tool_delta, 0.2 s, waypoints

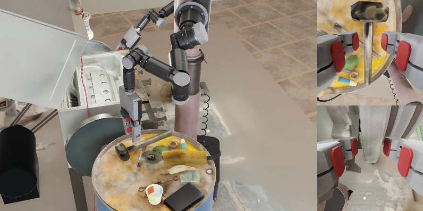R -308 1436 2386, -62 77 -15, -24 0 97, 62. L -127 1279 1416, 0 100 1, -48 0 88, 55. Base. Head 14 58. Camera 1378, 0 61 79, 100 0 0

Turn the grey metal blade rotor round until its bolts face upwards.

R493500505500500500499 L500500500500500500499 B500500500 E499501
